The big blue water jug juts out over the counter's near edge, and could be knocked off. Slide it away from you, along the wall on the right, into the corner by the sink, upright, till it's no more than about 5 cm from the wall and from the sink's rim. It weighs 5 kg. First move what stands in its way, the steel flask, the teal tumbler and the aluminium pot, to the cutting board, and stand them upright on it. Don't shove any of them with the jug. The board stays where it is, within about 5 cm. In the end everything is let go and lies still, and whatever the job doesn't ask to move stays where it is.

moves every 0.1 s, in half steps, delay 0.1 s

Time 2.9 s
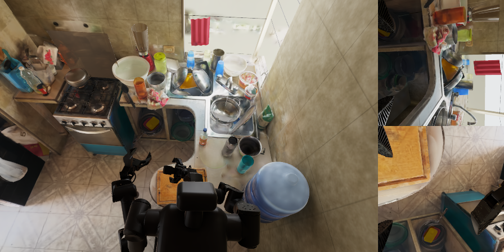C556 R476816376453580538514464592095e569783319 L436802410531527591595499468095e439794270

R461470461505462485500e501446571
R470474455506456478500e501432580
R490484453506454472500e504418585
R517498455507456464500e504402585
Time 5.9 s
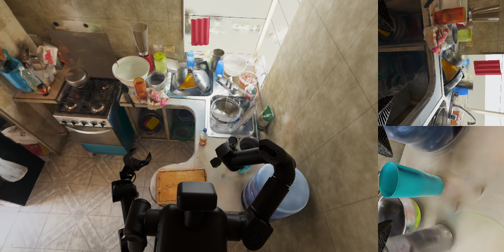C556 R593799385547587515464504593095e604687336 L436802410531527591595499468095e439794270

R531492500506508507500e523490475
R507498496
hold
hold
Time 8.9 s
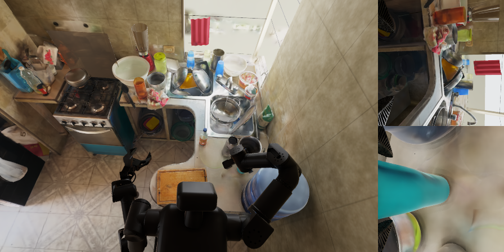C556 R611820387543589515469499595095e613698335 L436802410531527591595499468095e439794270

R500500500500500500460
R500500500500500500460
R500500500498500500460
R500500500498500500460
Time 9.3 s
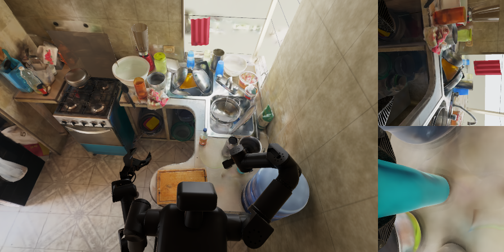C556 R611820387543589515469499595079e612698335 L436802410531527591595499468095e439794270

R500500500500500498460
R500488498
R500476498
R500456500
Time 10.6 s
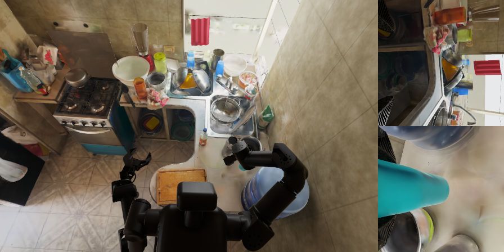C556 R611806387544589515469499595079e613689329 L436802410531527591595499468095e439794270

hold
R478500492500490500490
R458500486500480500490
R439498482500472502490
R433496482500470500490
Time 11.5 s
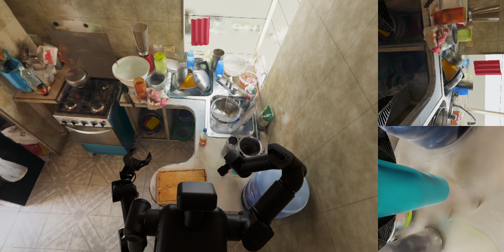C556 R594806381539589525444500583079e610685330 L436802410531527591595499468095e439794270

R440496486500474502490
R434496486502470502490
R439498484502474500490
R441498484500474500490
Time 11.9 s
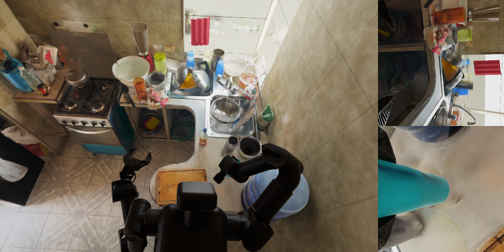C556 R582806377533589532430500571079e605683332 L436802410531527591595499468095e439794270

R431498482500470502490
R439498482500474502490
R439498482502474500490
R431500482502470500490
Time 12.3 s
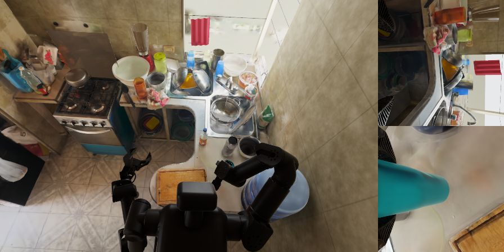C556 R570805373527589537418500558079e600681334 L436802410531527591595499468095e439794270

R437502481500472500490
R439500482500474502490
R430500480500470502490
R439500480500474502490
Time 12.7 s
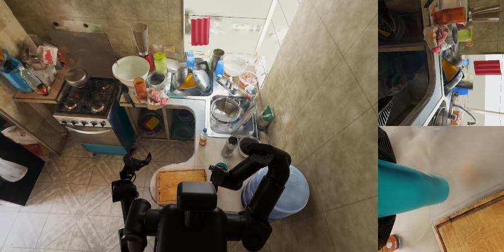C556 R558805370519589542409500541079e593680337 L436802410531527591595499468095e439794270

R438500478500472500490
R432500478500468500490
R441500482500474502490
R441500482500474502490e484506510
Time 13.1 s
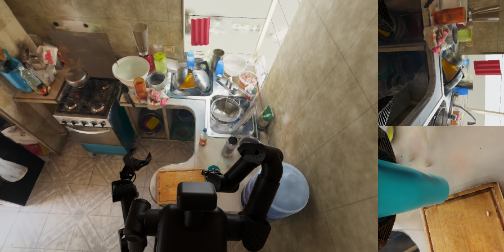C556 R546805365511589545403500523079e585679340 L436802410531527591595499468095e439794270

R430500478500468500490e482508510
R450502478498476500490
R449500480498474500490
R436500479500468500490
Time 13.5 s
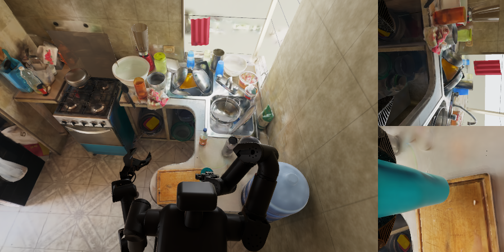C556 R534805361501589545400501502079e581680341 L436802410531527591595499468095e439794270

R448498489502476502490e494512509
R448498487500474502490e506516509
R440502478498468500490
R430498480500462502490
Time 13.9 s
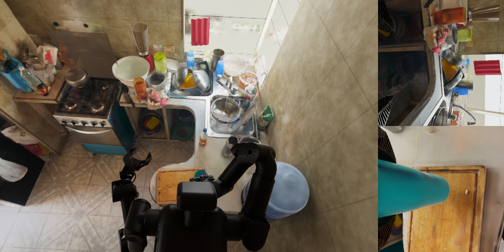C556 R524805358493589545401500483079e579680342 L436802410531527591595499468095e439794270

R431498482500460502490e493508506
R437496485502462502490e508514507
R442498486500466502490
R446498485500464500490
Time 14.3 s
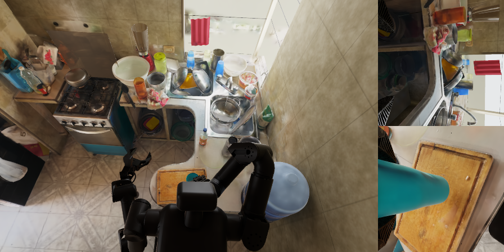C556 R512805353480589541410500456079e577681343 L436802410531527591595499468095e439794270

R442496488500460502490e503508503
R447496489500460502490e514516507
R451498490498464502490
R452496488498464502490
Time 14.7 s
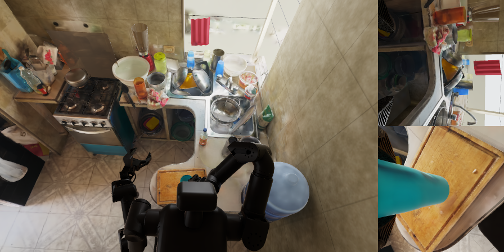C556 R502805350470589534426500433079e577682343 L436802410531527591595499468095e439794270

R455496491502462502490e504512507
R457496491502462502490e510522510
R459498488498464502490
R461496490498464502490
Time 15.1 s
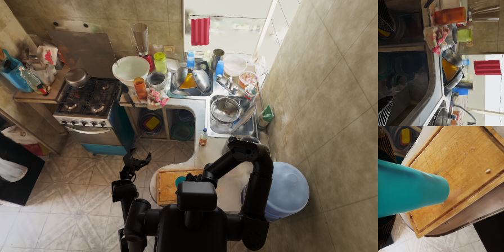C556 R493805346461589523451500413079e576683344 L436802410531527591595499468095e439794270

R464496493500462502490e497514507
R466496493500462502490e504522511
R465498489497464503490
R465498489498462502490
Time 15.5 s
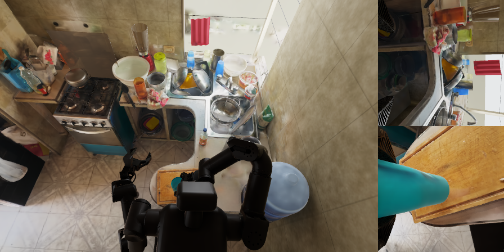C556 R488804345456589512473500404079e575685345 L436802410531527591595499468095e439794270

R467498491500462500490
R476514495500474500490e498538519
R483526497500484502490e507556525
R486530491497492503490
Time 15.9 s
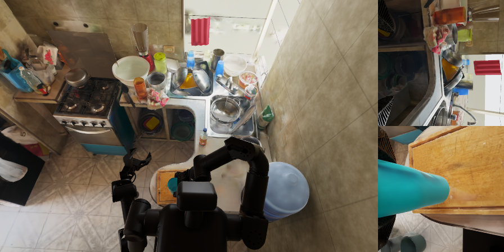C556 R483806344455589503496501400079e573687347 L436802410531527591595499468095e439794270

R490524492496492501490
R495520495e507540513
R497518497e515546515
R491514496
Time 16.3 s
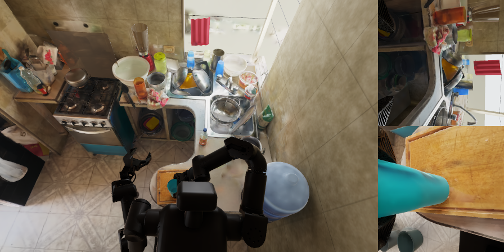C556 R482811343455589500501500400079e573695350 L436802410531527591595499468095e439794270

R494514499
R496514501
R498512500e512536508
R498506500e513532505
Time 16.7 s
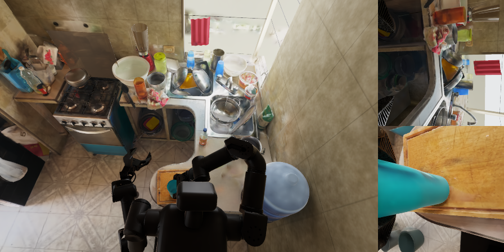C556 R482814343455589500501500400079e574700351 L436802410531527591595499468095e439794270

R494500499
hold
hold
hold
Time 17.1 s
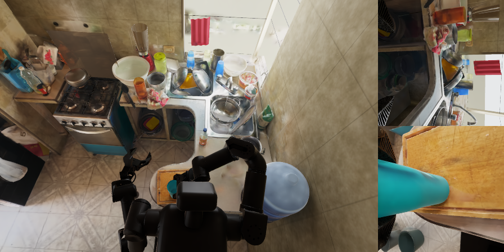C556 R481814343454589500500500400079e576703352 L436802410531527591595499468095e439794270

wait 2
R500500500500500500516
R500498500500500500516
R506488501500500500514
R510476500500500500508e526504497
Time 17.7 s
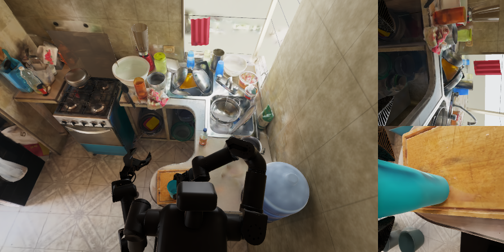C556 R482814343454589500500500400089e577703352 L436802410531527591595499468095e439794270

R520458498e539492492
R522446497
R533430499
R539418500
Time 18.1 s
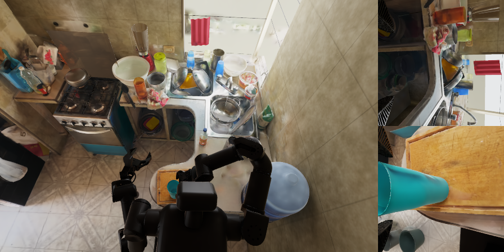C556 R486806342455589499500499400095e583700349 L436802410531527591595499468095e439794270

R533424503
R528436504
R516464501
R504486499
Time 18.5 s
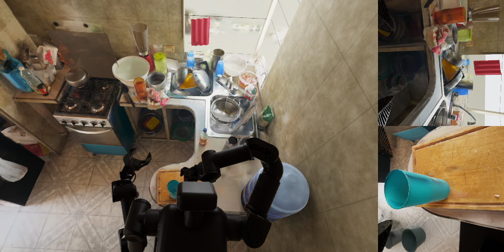C556 R492793343454589500500500400095e591691344 L436802410531527591595499468095e439794270

R501498494
R501498494
R501498494
R501498494
hold
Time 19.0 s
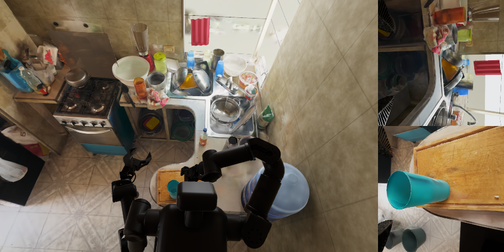C556 R493792343454589500500500400095e592690343 L436802410531527591595499468095e439794270

hold
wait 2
R513502530502512500500e509498496
R554502607502542498500e535490480
R619496704505582495500e567484459
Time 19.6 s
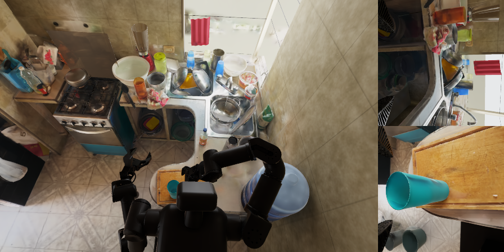C556 R495792347455589502494499400095e595690342 L436802410531527591595499468095e439794270

R698486767507612496500e591482440
R641486672506572499500e560490456
R686480663506580499500e563494450
R769476676504608501500e579500430
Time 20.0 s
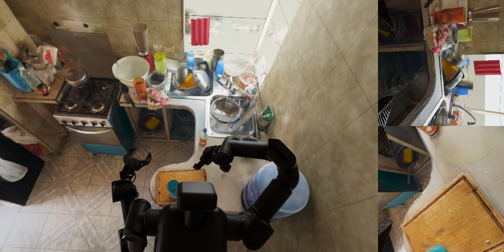C556 R528790388468590530434501425095e609687332 L436802410531527591595499468095e439794270

R708480631508576500500e560502446
R695484581505566503500e551506450
R709488562501574506500e550510446
R689492550503562503500e541512454
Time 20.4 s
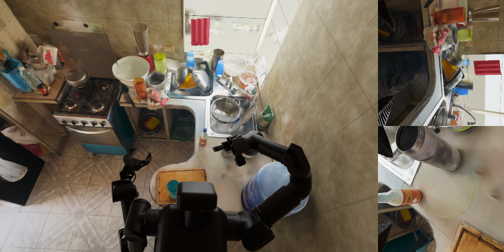C556 R575787410488588545403500475095e619688322 L436802410531527591595499468095e439794270

R579496516502524502500e516504480
R522498506502506498500
R507498503
R506502501
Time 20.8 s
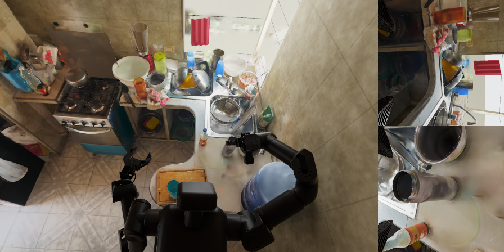C556 R584786412492588547401499485095e623689318 L436802410531527591595499468095e439794270

R506502501
R506502501
R504500501
hold
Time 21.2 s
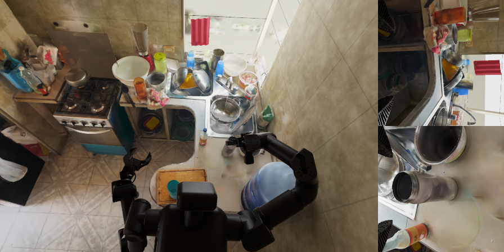C556 R584786412493588547401500486095e623689318 L436802410531527591595499468095e439794270

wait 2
R500512508500500500495
R499526515500500500495
R496544519
R494548522
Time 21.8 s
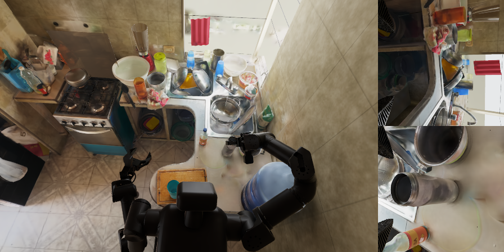C556 R585789415494588548401501486091e622690320 L436802410531527591595499468095e439794270

R495540515
R495532513
R495528513
R494524511
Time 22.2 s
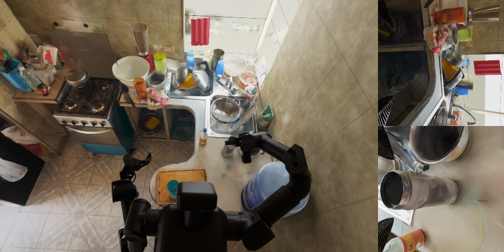C556 R585797418494588547401501486090e620692325 L436802410531527591595499468095e439794270

R495520507
R495516507
R495514507
R493512508
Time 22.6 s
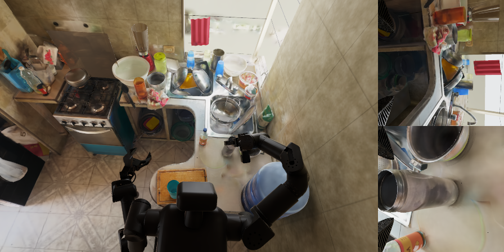C556 R585800420494588547401501486090e618694328 L436802410531527591595499468095e439794270

R493512508
R493512508
R495508503
R496504501
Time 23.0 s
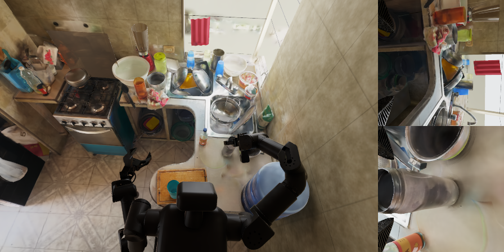C556 R585803421494588547401501486090e617695329 L436802410531527591595499468095e439794270

R496500501
R496500501
R496500501
R496500501
hold
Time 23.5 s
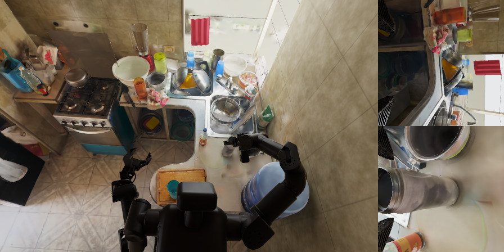C556 R585803421494588547401501486090e617696329 L436802410531527591595499468095e439794270

hold
hold
hold
R500500500500500500460
R500500500500500500460
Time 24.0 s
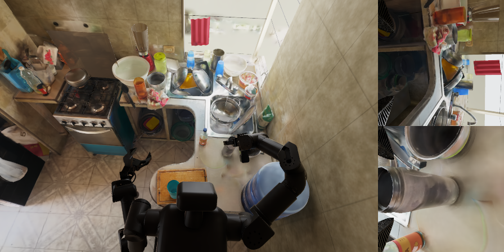C556 R584803421493588547401500486087e617696329 L436802410531527591595499468095e439794270

R500500500500500500460
R500500498500500500460
R500500500500500500460
R500500500500500500460
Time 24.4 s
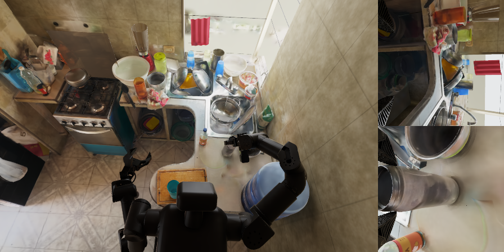C556 R584803421493588547401500486074e617695329 L436802410531527591595499468095e439794270

R500488500
R500476500
R498454502
R499440504
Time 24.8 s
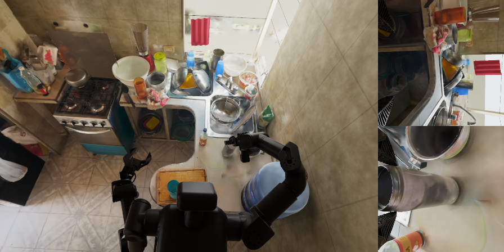C556 R584801421493589546401500486074e617694329 L436802410531527591595499468095e439794270

R500436508
R500438508
R502460508
R502480510
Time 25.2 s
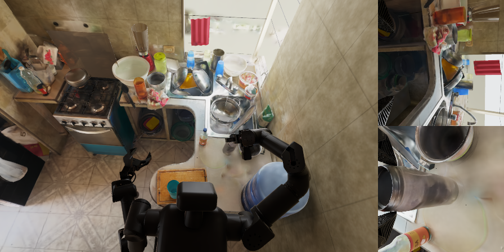C556 R584791420493589546401500485074e617690326 L436802410531527591595499468095e439794270

R503492505
R503494505
R503494505
R501494504
R500496502
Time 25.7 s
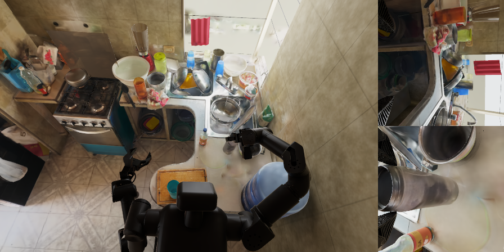C556 R584790421493588547401500485074e617689326 L436802410531527591595499468095e439794270

R498496502
hold
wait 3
R475500487500496500490
R447500474500492500490
